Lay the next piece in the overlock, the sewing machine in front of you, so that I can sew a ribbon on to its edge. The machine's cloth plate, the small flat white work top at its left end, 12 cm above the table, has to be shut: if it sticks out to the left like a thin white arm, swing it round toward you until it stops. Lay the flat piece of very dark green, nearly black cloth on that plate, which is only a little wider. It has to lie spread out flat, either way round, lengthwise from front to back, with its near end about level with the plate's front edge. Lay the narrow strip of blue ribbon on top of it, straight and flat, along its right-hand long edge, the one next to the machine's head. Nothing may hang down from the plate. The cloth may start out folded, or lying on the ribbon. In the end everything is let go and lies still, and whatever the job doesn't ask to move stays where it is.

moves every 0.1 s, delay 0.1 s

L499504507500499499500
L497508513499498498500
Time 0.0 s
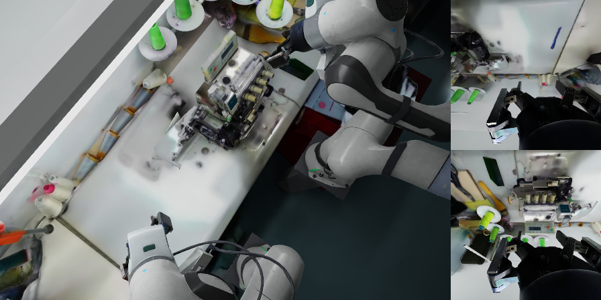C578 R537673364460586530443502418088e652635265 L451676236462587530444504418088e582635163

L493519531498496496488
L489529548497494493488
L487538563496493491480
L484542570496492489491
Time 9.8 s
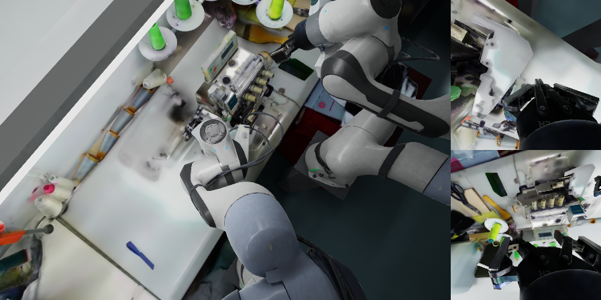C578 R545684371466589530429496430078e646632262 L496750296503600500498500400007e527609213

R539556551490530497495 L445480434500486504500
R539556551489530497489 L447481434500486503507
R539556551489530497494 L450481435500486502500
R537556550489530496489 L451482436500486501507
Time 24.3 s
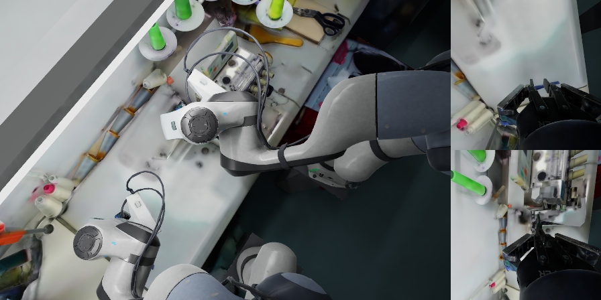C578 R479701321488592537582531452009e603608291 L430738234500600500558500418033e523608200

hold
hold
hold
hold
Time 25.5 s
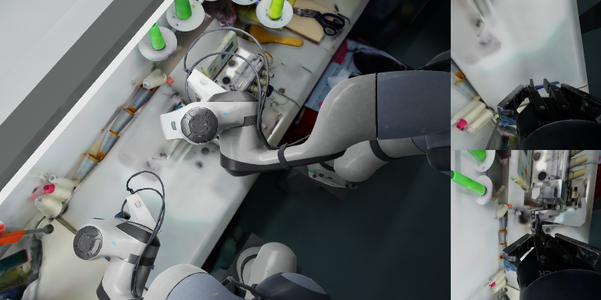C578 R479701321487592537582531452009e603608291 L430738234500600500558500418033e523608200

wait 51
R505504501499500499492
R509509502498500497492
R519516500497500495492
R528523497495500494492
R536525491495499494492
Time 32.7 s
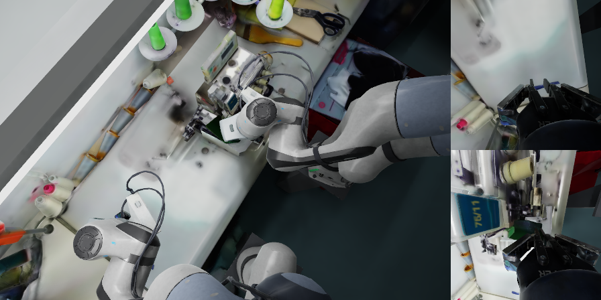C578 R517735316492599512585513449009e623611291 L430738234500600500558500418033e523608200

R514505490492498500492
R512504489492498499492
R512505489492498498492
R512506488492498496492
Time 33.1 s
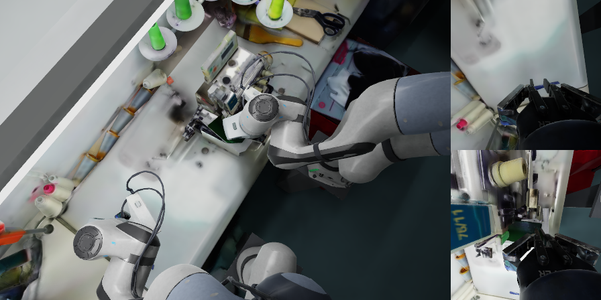C578 R520738316494599509586510449009e623611292 L430738234500600500558500418033e523608200

R511506489492498497492
R509506488492498496492
R508507488492498496492
R507507489493498496492
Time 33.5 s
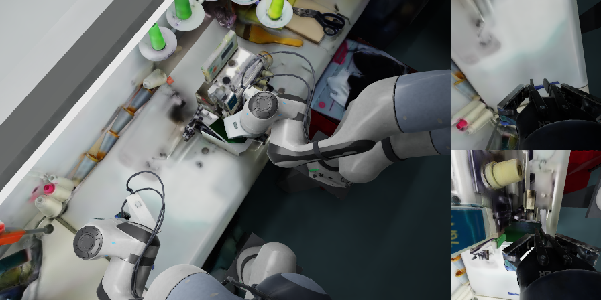C578 R522739316496600506586506449009e623611293 L430738234500600500558500418033e523608200

R505505489494498497492
R503503490494498498492
R502501490494498499492
R502501490494498499492
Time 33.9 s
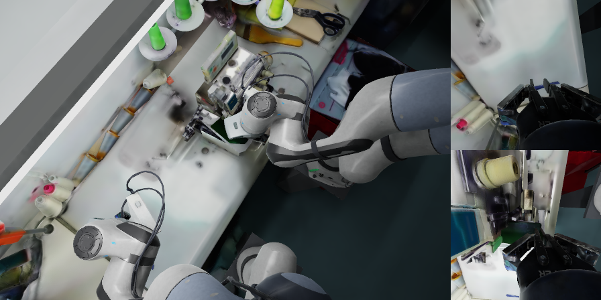C578 R523740316498600505586504449009e622610294 L430738234500600500558500418033e523608200

R502500490494498499492
R501500492496498499492
R500500495497499499492
R500500497
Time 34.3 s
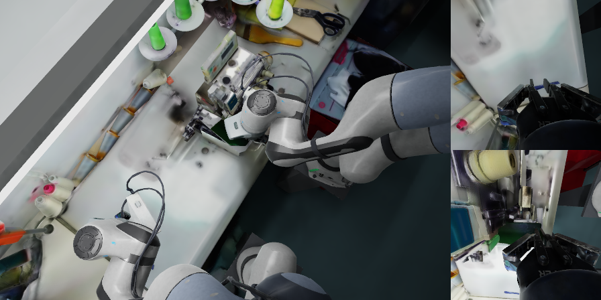C578 R523740314499600501587502450009e622610295 L430738234500600500558500418033e523608200

hold
hold
hold
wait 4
R500499500500500500515
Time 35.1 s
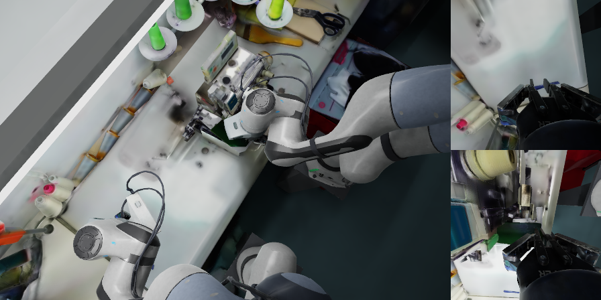C578 R523740313500600500587500450009e622610295 L430738234500600500558500418033e523608200

R500499500500500500515
R500500500500500500515
R500500500500500500505
hold
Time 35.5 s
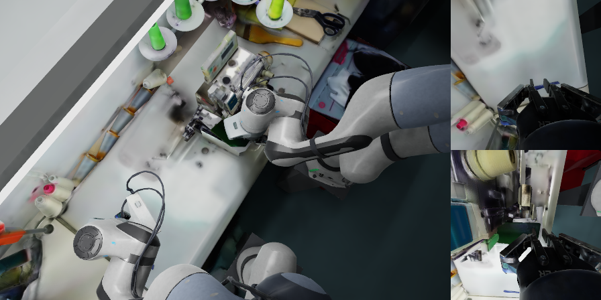C578 R523740313500600500587500450023e622610295 L430738234500600500558500418033e523608200

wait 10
R500495501 L494504496500498500500
R500489501 L489508491
R500474501 L474518480499494500500
R500459502 L460528469499491500500
R503442505501505502500 L450536463499489499500
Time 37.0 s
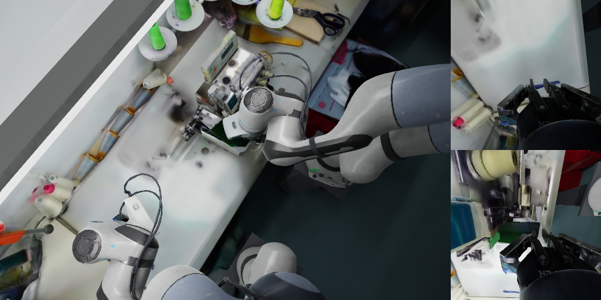C578 R523738313502600499587498451023e623611295 L427740231499600501560501420033e519608200

R507430509501511503500 L445543460499488499500
R512425515502516504508 L453548468498489499500
R516426519502519505508 L462550476499489499500
R522436528503520504511 L476546488499490499500
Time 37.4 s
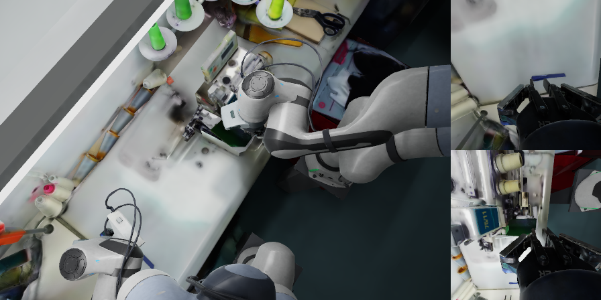C578 R523720315503600498583497444028e632614292 L414752220499600501570501428033e504612203

R527445536503521503500 L485540496500490499500
R532458547503521502507 L491528500500492499500
R536466556504521502500 L494518501500494499500
R540472562504521501507 L495507501501496500500
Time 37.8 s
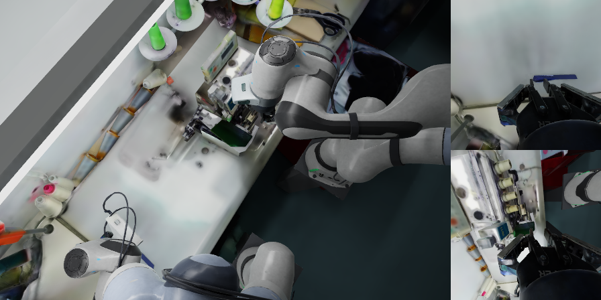C578 R529704324501600497572497431037e641619287 L411765218500600499575500434033e492618205

R542475564505521501500 L495500502501497500500
R543475564505521500508 L496497502
R543475564505520500500 L497497501
R542475563505520500507 L497497501
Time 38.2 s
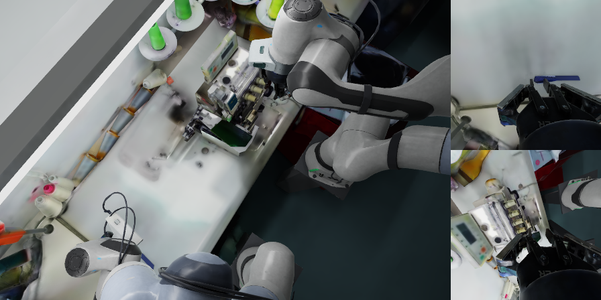C578 R540697342500600496558497418044e643621282 L410767218500600500576500435033e490619205

R542475562505519499500 L498498501
R537478554504517499505 L498498501
R533481548504515498500
R524487537504511497500
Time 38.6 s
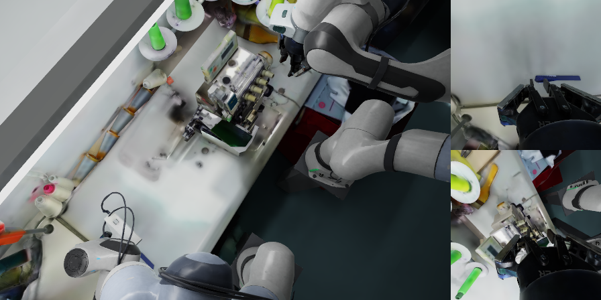C578 R550690359497600497543499410051e642621280 L409766218499600500577501436033e490619205

R518492530504508496500
R512496520503505496500
R509498515503504496500
R508499511503503496500
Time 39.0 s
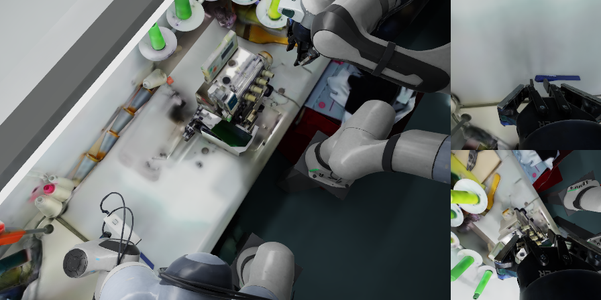C578 R554688365496600498537499407052e640620280 L409766218500600500577500436033e490619205

R508498510503503496500
R508498509504503496500
R508498509504503496500
R506498507503503497500
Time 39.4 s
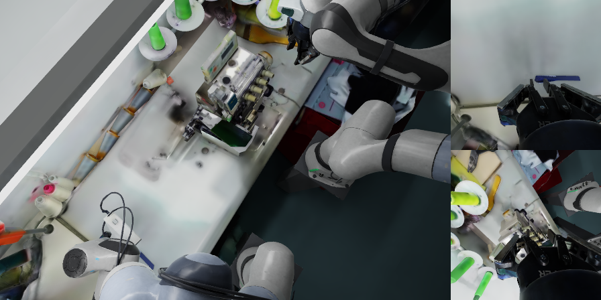C578 R555688366498600499537500407052e640620280 L409766218500600500577500436033e490619205

R504499504502502498500
R502499502
hold
hold
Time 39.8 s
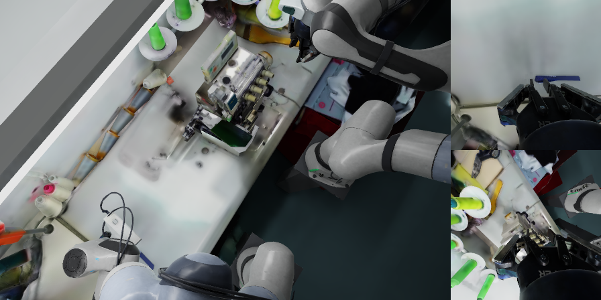C578 R556688368499600500535501406052e640620280 L409766218500600500577500436033e490619205

hold
hold
hold
hold
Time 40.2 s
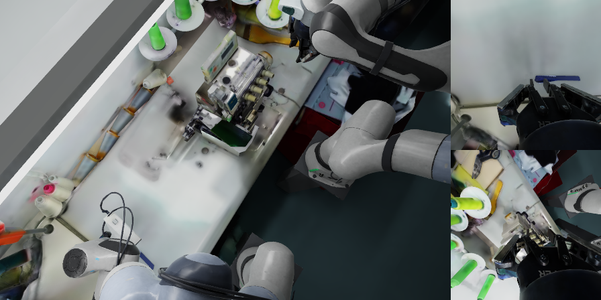C578 R556688368500600501535501406052e640619280 L409766218500600500577500436033e490619205

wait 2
L499503499
L499508498
L498510498
L498514497
L496516498
L495518498
